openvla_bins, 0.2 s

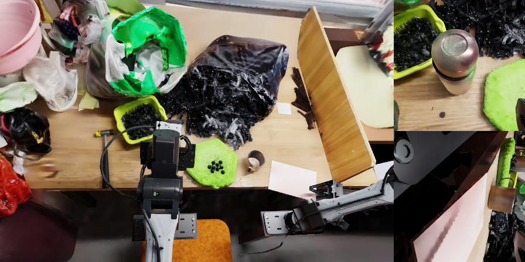R 422 228 873, -91 -3 42, -34 -55 -77, 90. L -80 44 698, -5 -32 95, 100 6 7, 97. Camera 854, 9 -48 -87

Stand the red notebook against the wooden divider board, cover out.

129 128 128 127 129 128 236 128 128 128 128 128 128 254
